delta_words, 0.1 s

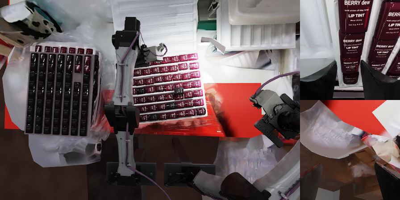R 393 658 -68, -1 100 -2, 69 2 73, 87. L -136 825 197, 5 100 -5, 14 -5 -99, 37. Camera 939, -6 100 4, 100 6 0

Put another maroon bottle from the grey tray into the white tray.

R right 0 tipaway 0 open 1 L up 32 tipaway 3 close 1
